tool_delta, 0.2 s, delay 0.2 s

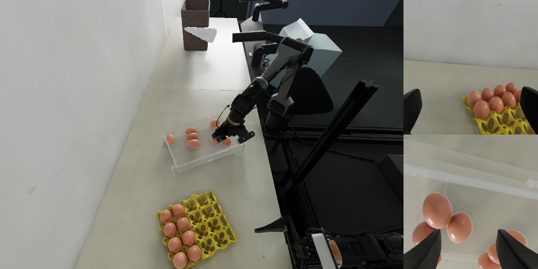R 99 628 546, -20 96 18, -80 -5 -60, 52. L 149 512 83, -99 12 -3, -4 -5 100, 98. Camera 736, 0 75 67, 100 0 0

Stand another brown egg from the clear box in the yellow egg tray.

R494483511519506487501 L500500500500500500500
